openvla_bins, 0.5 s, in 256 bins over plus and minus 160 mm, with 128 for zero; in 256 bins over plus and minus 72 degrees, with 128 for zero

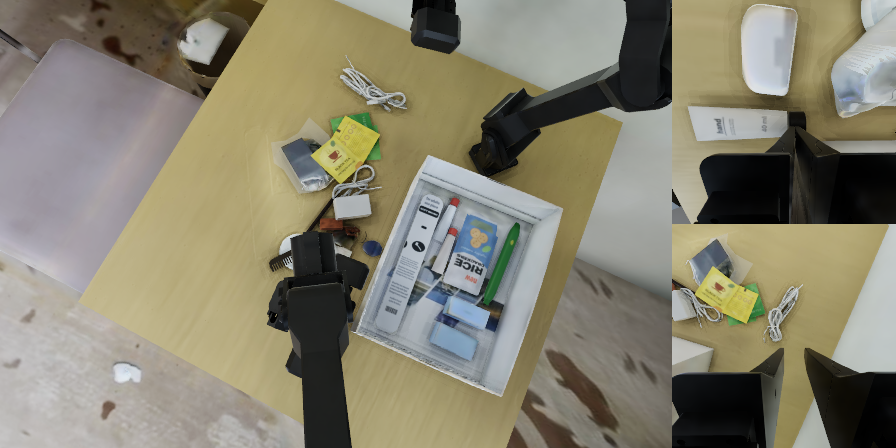R 122 -308 656, -24 20 95, 9 -97 23, 19. L -3 157 719, 9 24 97, 38 -90 19, 0. Camera 774, 0 -23 -97

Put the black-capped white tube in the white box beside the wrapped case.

128 128 128 128 128 128 56 121 138 88 129 129 129 119
